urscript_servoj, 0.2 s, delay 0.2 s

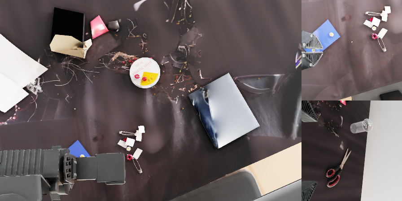R joints 26 -13 -31 -155 -4 72 43, 369 -318 216, 76 25 -59, 30 -95 -2, 108. L joints -33 60 -82 -138 -43 63 -76, 238 199 35, -1 0 -100, -96 26 1, 8. Camera 162 52 850, 20 -6 -98, -30 -95 0
servoj([0.4558, -0.2211, -0.5343, -2.7123, -0.0668, 1.2515, 0.7470]) # right
rq_move(0) # right
servoj([-0.5678, 1.0453, -1.4331, -2.4110, -0.7498, 1.1016, -1.3218]) # left
rq_move(237) # left

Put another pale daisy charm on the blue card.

servoj([-0.5448, 1.0962, -1.3913, -2.4036, -0.6875, 1.0479, -1.2648]) # left
rq_move(241) # left
